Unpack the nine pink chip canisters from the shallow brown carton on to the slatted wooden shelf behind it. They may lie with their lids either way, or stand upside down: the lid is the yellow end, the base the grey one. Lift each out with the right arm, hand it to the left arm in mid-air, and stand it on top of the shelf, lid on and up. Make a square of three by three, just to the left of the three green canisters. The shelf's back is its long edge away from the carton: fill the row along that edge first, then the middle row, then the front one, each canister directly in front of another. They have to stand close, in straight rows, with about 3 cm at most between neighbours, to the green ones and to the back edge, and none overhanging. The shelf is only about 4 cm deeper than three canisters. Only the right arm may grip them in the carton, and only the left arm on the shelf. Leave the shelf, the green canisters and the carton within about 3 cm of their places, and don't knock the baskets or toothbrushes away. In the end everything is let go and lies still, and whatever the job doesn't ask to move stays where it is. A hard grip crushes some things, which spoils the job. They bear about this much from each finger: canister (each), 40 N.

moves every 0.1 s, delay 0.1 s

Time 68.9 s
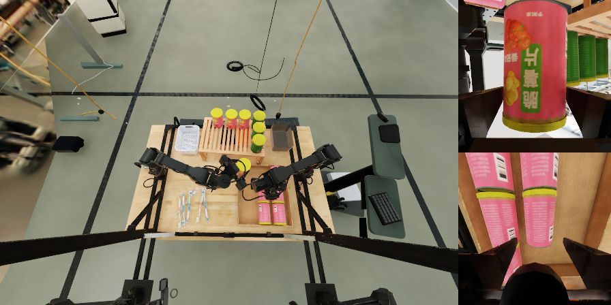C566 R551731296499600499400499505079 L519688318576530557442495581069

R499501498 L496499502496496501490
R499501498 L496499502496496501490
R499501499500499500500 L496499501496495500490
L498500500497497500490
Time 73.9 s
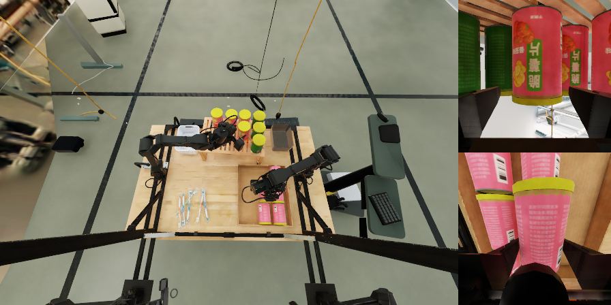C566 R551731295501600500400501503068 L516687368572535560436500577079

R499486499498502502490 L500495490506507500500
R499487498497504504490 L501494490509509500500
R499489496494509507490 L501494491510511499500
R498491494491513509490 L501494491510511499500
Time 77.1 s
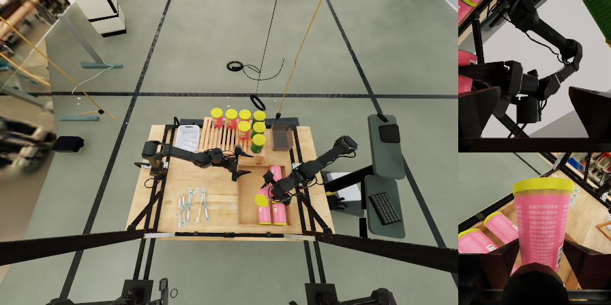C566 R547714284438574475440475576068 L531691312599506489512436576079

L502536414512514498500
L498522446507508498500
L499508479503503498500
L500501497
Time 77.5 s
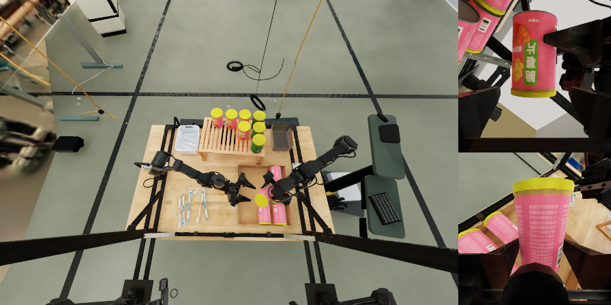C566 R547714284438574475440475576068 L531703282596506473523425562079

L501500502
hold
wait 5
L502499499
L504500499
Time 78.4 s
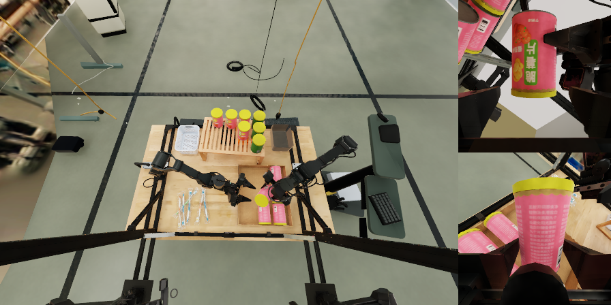C566 R547714284438574475440475576068 L531703282596506473522425562079

L508500497
L511500497
L513499497499500501500
L513499496
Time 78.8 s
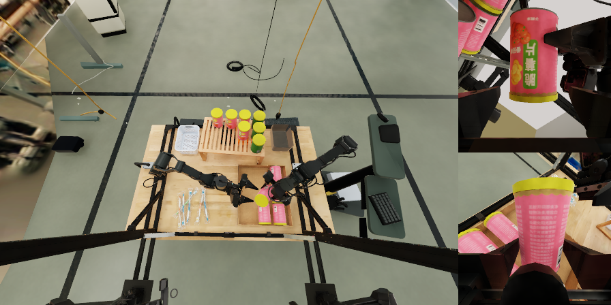C566 R547714284438574475440475576068 L535703281596506473522425562079

L513499496
L512499497
L511500497
L510500498
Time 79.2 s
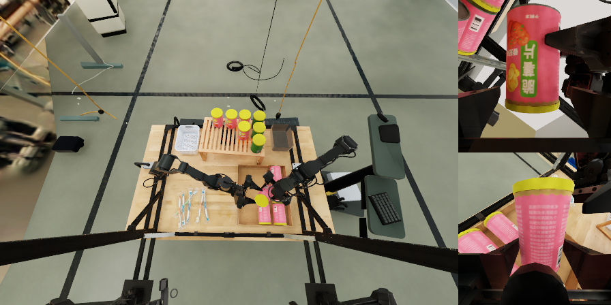C566 R547714284438574475440475576068 L540703279596506473522425563079

L510500498
L510499497
L509500498
L508501498
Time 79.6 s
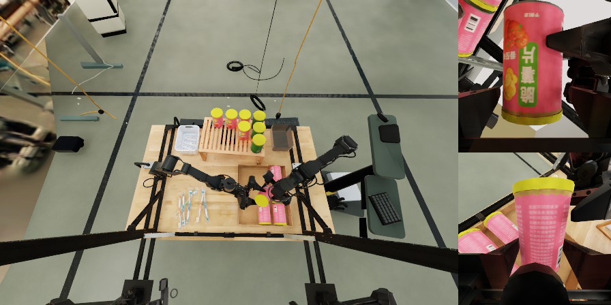C566 R547714284438574475440475576068 L544704278596506473522425563079

L505501500500500500492
L502500499500500500492
L501499500500500500484
L500499500500500500484
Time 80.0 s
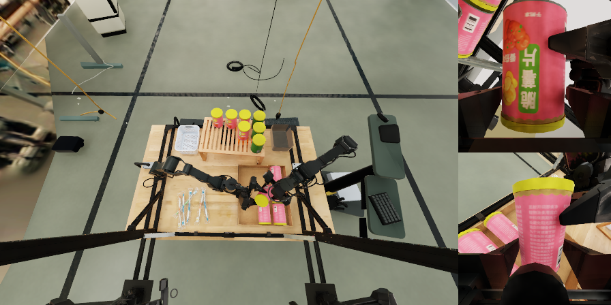C566 R547714284438574475440475576068 L545704277596507473523425563071

R501499501500500500514 L500499501500499500484
R501500501500500500512 L500499501500499500492
R503498502500500500510 L499500499500500500492
R505496502 L497500497500500500492
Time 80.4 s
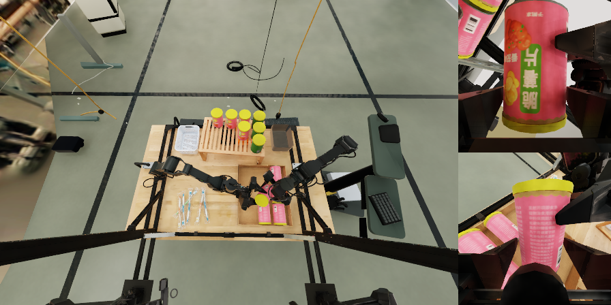C566 R547713285438574475440475576078 L545704277596507473523425563069

R507492503 L494500497
R509490504 L491499495
R510490504 L491496498
R509490504 L491493502
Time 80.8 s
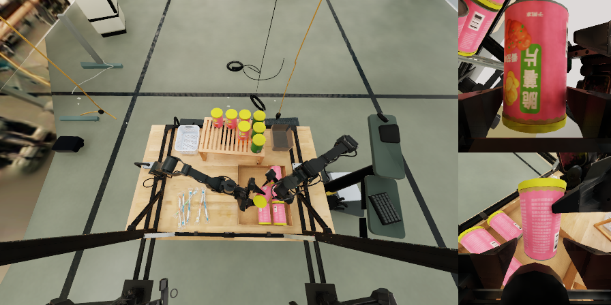C566 R551710286438574475440475576079 L542704276596507473523425562069

R508490504 L492491506
R508491504 L492490507
R506494503 L492490507498498500490
R504496502 L492490507495495500490
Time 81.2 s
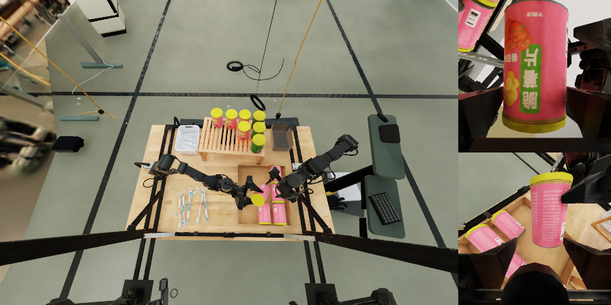C566 R553707287438574475440475576079 L540701278596507474522425563069

R502497501 L493490508491491501490
R501498500 L493490509489488501490
R501499500 L495493505492491501490
L496495505492492501490
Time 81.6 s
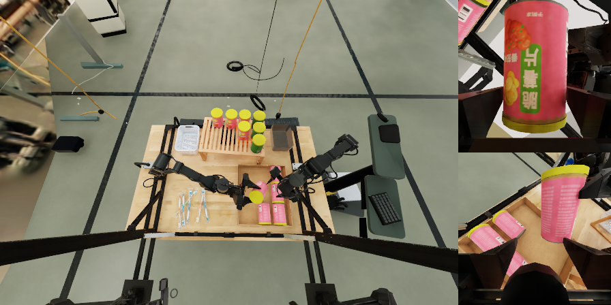C566 R554706287438574475440475576079 L537697281599505485514433573069

R501499501 L495493506491491501490
L495494506491490501490
L495494505492491501490
R501499500 L496494504492492501490
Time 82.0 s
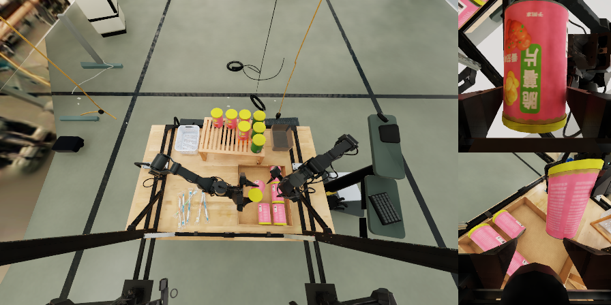C566 R554705288438574475440475576079 L535695283600506497506441581069

L496494505493492501490
R501499500 L496495504494493500490
L497496503496496500490
L498496502496496500490
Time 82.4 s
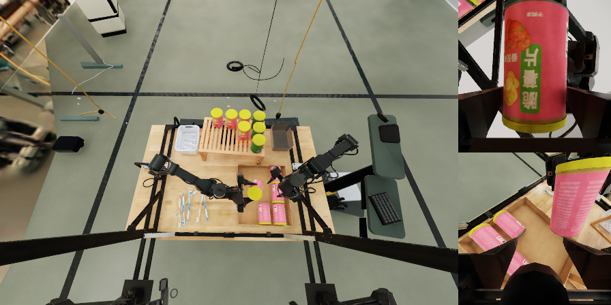C566 R555705287438574475440475576079 L534693285600507507498448585069

L498496503495495500490
R501499501 L497496503495494500490
L497496503495495501490
L497495503495495500490
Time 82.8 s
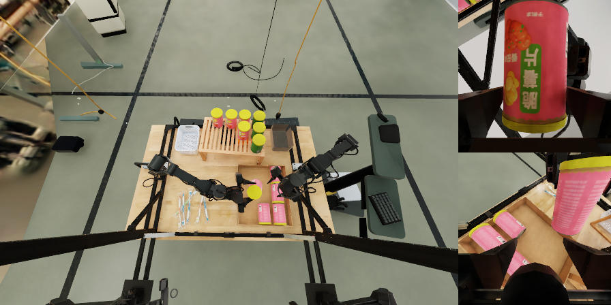C566 R555705288438574475440475576079 L533692286599508513492453588069

L497495503495495500490
L497496503496495500490
R501499500 L497496503496495501490
L497497503495495501490
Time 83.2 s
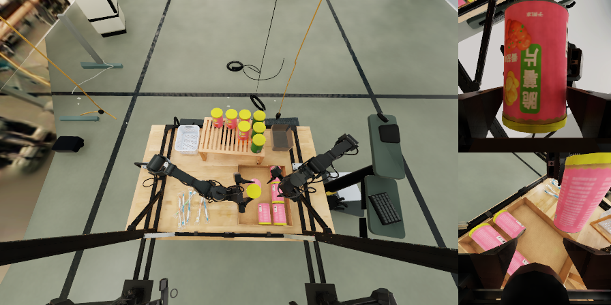C566 R555705288438574475440475576079 L532690287598509519486458590069

L497496503495495500490
L498497502496496500490
L498497501498498500490
hold
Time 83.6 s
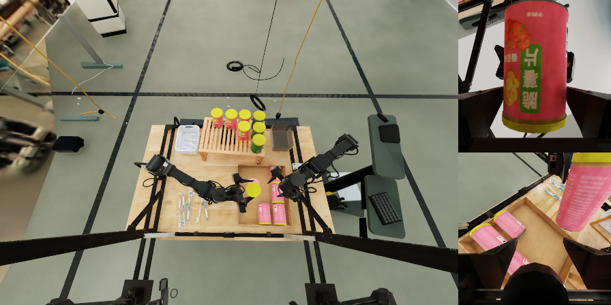C566 R555705288438574475440475576079 L531689288596511525481463591069

hold
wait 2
L500498511499498500490
L497492540496494501490
L489487578491489503490
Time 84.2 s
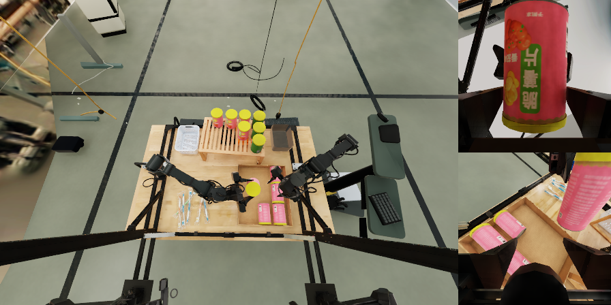C566 R555705288438574475440475576079 L531688292596512526479464591069

L476483607486484504490
L460485620483481503490
L444489618482479502490
L432494606482479501490
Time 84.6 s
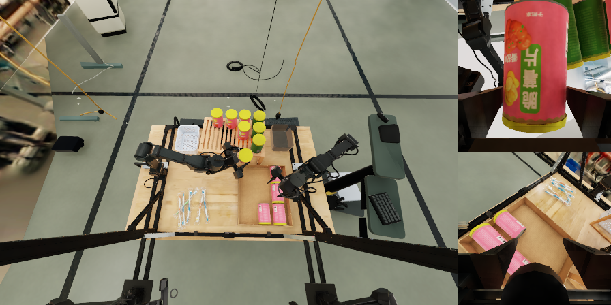C566 R555705288438574475440475576079 L519682335586523545458481589069

L430497585483481500490
L440501560486485500490
L462502533491490500490
L485502512496496500490
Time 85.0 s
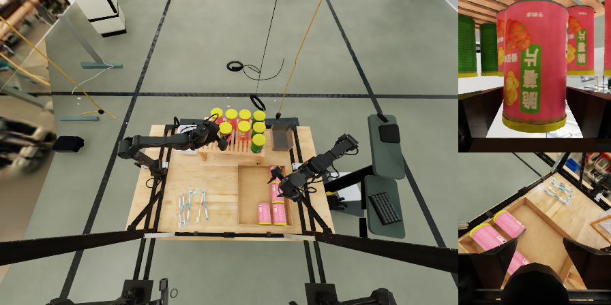C566 R555705288438574475440475576079 L494680367573535560437499577069

L497500502
hold
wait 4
R500501499501499499500
R499502496504496497500
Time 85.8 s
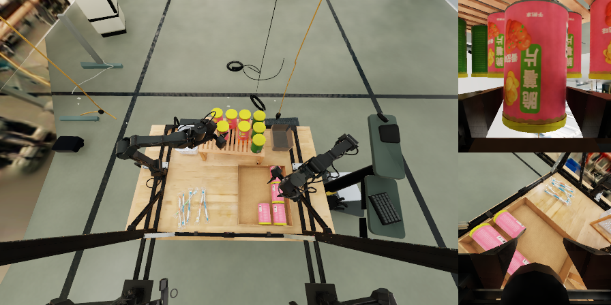C566 R555705288438574475440475576079 L492681369571536560435501576069

R497505491508492495500
R495508487511488492500
R493512483514485489500
R493515480515483488500
